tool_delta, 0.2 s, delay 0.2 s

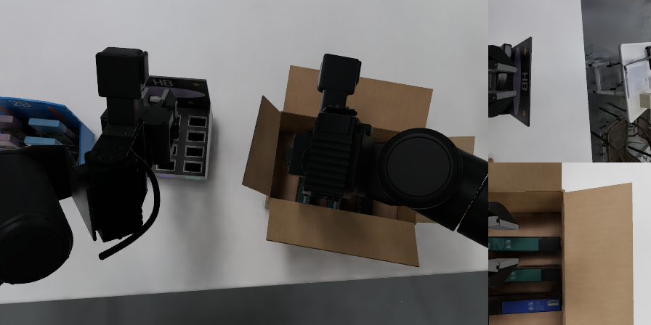R 108 704 170, 4 98 18, 98 -1 -19, 35. L -119 625 239, 5 70 71, 100 0 -8, 23. Camera 803, 0 97 24, 100 0 0

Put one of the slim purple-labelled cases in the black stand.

R496500509500500500499 L506500510500500500488
